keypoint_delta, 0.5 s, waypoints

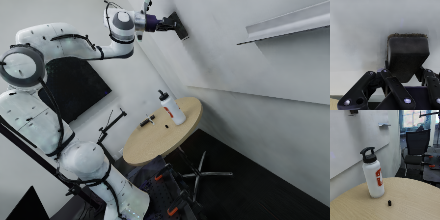R 72 2 940, 74 61 28, 36 -1 -93, 48. Camera 546, -23 34 91, 83 56 0

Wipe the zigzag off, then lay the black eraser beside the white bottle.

R464502441509500470478506544
